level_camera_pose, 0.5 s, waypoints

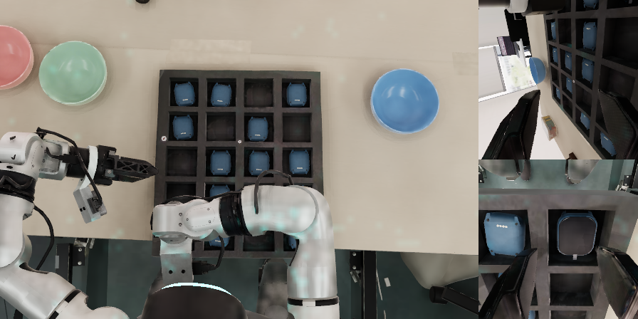R -97 925 76, 2 100 -2, -100 2 0, 47. L -152 846 169, 88 48 -4, -48 88 7, 48. Camera 987, 0 97 22, 100 0 0
R476731269502600498400502500047 L462712292588548496452588507048

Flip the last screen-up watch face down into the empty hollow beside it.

R473731270500600500400500500048 L462712292588548495453588506048
